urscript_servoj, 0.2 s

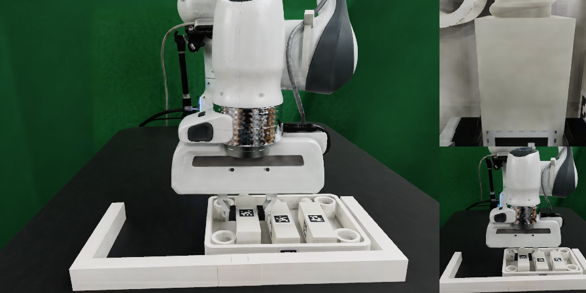R joints 21 43 -23 -112 30 149 28, 596 -29 46, -1 -1 -100, 10 99 -1, 30. Camera 1021 -97 274, -95 7 -29, 9 100 -2
servoj([0.3745, 0.7423, -0.4022, -1.9618, 0.5227, 2.6028, 0.4852])
rq_move(160)

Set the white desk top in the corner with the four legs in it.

servoj([0.3645, 0.7547, -0.3898, -1.9533, 0.5326, 2.6103, 0.4764])
rq_move(194)
